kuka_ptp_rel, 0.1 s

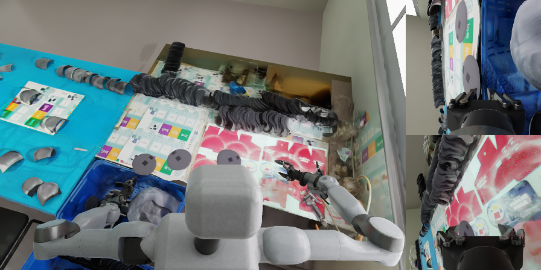R joints 39 -2 -109 89 151 -30 -12, 468 -398 109, 62 54 -57, -43 -37 -82, 89. L joints 48 -11 41 -90 18 5 -31, 438 430 13, 86 -23 -46, -44 12 -89, 25. Camera -125 -8 1347, 55 2 -84, 1 -100 -2

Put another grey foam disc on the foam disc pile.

L: PTP_REL {A1 -0.72, A2 -0.94, A3 -0.24, A4 0.60, A5 0.32, A6 0.06, A7 0.85}
L: GRIP(24.2)
